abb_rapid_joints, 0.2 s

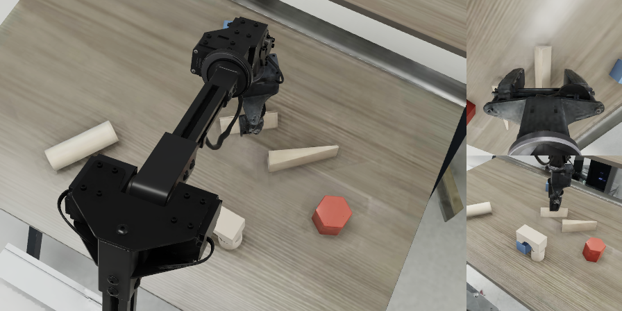R joints 10 24 3 -1 62 62, 367 63 47, 1 -1 -100, 78 63 0, 51. Camera 52 -99 761, 32 19 -93, 50 -87 0
MoveAbsJ [9.8,24.4,2.7,-1.2,62.0,61.6], vmax, fine, tool0;
g_MoveTo 51.3;

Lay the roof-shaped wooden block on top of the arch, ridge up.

MoveAbsJ [9.3,24.9,2.1,-0.8,62.7,61.0], vmax, fine, tool0;
g_MoveTo 52.0;
